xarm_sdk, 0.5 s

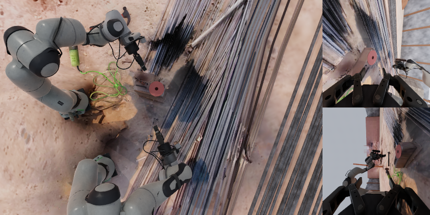R 441 -124 237, 1 100 0, 0 0 -100, 88. L 519 232 179, 13 -86 -50, 7 -49 87, 61. Camera 480 -109 1305, 3 6 -100, 92 -40 1
right.set_servo_cartesian([440.8, -123.7, 237.3, -90.1, -0.2, -0.4])
right.set_gripper_position(850)
left.set_servo_cartesian([518.9, 232.3, 179.3, 119.9, -0.2, 8.6])
left.set_gripper_position(587)

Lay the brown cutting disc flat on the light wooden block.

right.set_servo_cartesian([440.6, -123.8, 237.3, -90.2, -0.2, -0.3])
left.set_servo_cartesian([522.2, 234.1, 177.8, 119.8, 0.0, 8.3])
left.set_gripper_position(584)
